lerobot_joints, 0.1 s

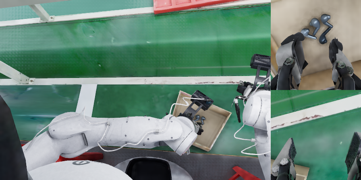R joints -96 -40 105 -117 -44 26 65, 428 -449 148, 64 -16 -75, -25 -97 0, 80. L joints 29 -111 -1 -67 36 50 -60, 312 -252 64, 36 -28 -89, -61 -79 0, 36. Camera 140 -201 856, 35 23 -91, 8 -97 -21
{"right_j1.pos": -95.9, "right_j2.pos": -39.8, "right_j3.pos": 105.1, "right_j4.pos": -117.3, "right_j5.pos": -44.4, "right_j6.pos": 26.0, "right_j7.pos": 64.7, "right_grip.pos": 67, "left_j1.pos": 29.1, "left_j2.pos": -111.2, "left_j3.pos": -0.6, "left_j4.pos": -67.5, "left_j5.pos": 35.7, "left_j6.pos": 50.1, "left_j7.pos": -60.1, "left_grip.pos": 30}

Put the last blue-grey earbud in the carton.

{"right_j1.pos": -95.9, "right_j2.pos": -39.8, "right_j3.pos": 105.1, "right_j4.pos": -117.3, "right_j5.pos": -44.4, "right_j6.pos": 26.0, "right_j7.pos": 64.7, "right_grip.pos": 67, "left_j1.pos": 24.5, "left_j2.pos": -105.2, "left_j3.pos": -2.5, "left_j4.pos": -81.6, "left_j5.pos": 38.6, "left_j6.pos": 51.8, "left_j7.pos": -65.6, "left_grip.pos": 41}
